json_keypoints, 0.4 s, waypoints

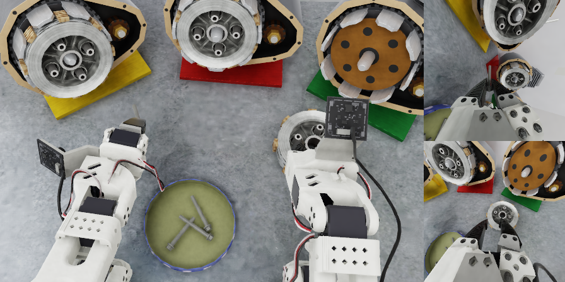R 182 -131 119, 74 -3 -67, -5 -100 -1, 21. L 223 87 105, 91 -12 -41, 39 -14 91, 4. Camera -23 -2 567, 42 -1 -91, 2 -100 1
{"right": {"points": [92.9, -127.4, 198.8, 183.2, -110.7, 118.9, 181.0, -152.1, 118.4]}, "left": {"points": [114.6, 100.9, 153.2, 228.1, 85.1, 115.6, 218.6, 88.5, 93.5]}}

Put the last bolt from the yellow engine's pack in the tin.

{"right": {"points": [93.3, -127.1, 198.1, 183.6, -110.0, 118.2, 181.5, -151.6, 117.7]}, "left": {"points": [103.3, 76.7, 156.9, 197.1, 39.4, 91.3, 191.1, 53.0, 77.9]}}
